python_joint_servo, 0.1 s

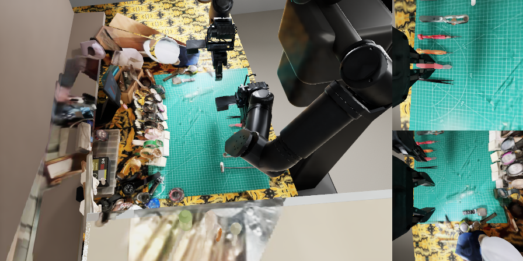R joints -49 -79 97 -133 -128 16 -61, 190 -258 120, 0 0 -100, -12 -99 0, 60. L joints 137 168 63 -105 128 -18 75, 114 -61 18, 0 0 -100, -7 -100 0, 12. Camera 430 585 1040, -9 -53 -84, -98 18 0
right.servo_j([-0.849, -1.377, 1.700, -2.324, -2.234, 0.276, -1.069])
right.gripper.move(0.060)
left.servo_j([2.386, 2.929, 1.105, -1.825, 2.232, -0.310, 1.307])
left.gripper.move(0.012)

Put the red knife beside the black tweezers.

left.servo_j([2.389, 2.930, 1.104, -1.822, 2.231, -0.310, 1.305])
left.gripper.move(0.023)
